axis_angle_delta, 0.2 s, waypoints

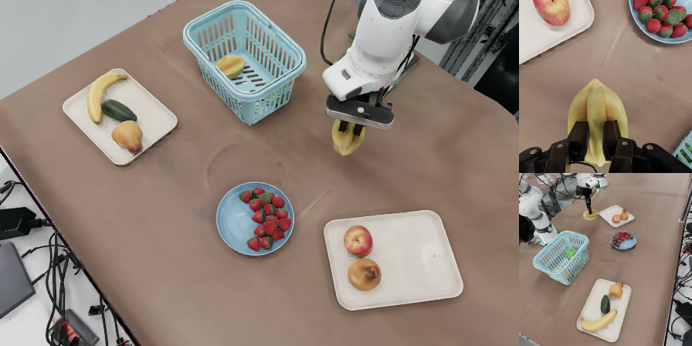R 345 178 211, -3 -1 -100, 51 -86 -1, 14. Camera 839 410 966, -31 -34 -89, -74 67 0

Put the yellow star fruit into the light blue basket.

position: 0.4 -4.2 2.6; rotation: 0.14 -0.37 -0.92 3.7; gripper: 0.0
